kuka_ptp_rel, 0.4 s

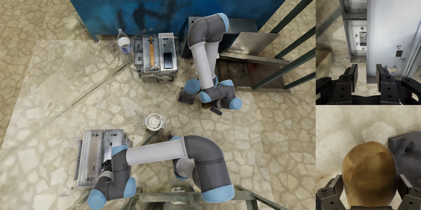R joints -54 -119 144 -92 -98 47, -166 -170 122, 34 -23 -91, 92 -12 38, 70. L joints -154 -97 113 -101 -120 -80, 361 420 277, 15 -47 -87, 95 30 0, 26. Camera 135 272 1173, 8 -28 -96, -96 -28 0

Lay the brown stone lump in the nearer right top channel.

R: PTP_REL {A1 -31.57, A2 -5.87, A3 -3.22, A4 5.32, A5 -5.85, A6 -15.83}
R: GRIP(29.6)
L: GRIP(26.0)
